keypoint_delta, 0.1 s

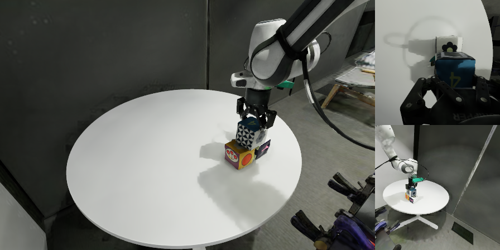R 210 416 572, 0 100 0, 58 0 -81, 70. Camera 549, -3 56 83, 100 5 0

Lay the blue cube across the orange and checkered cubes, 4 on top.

R498500503520500472481500527
